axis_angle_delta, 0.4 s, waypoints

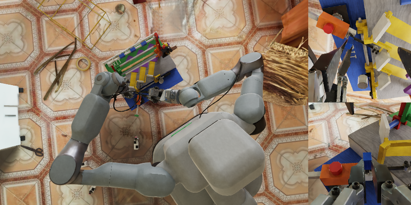R 361 93 368, 57 64 -51, 74 -67 0, 10. L 404 117 425, -9 -22 -97, 98 -21 -4, 69. Camera 223 91 1533, 4 -3 -100, -56 -83 0

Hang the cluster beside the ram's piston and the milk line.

right position: -0.2 0.1 -0.6; rotation: 0.22 0.94 0.27 0.3; gripper: 0.0
left position: 0.0 0.0 0.0; rotation: -0.69 -0.44 0.58 0.1; gripper: 7.0
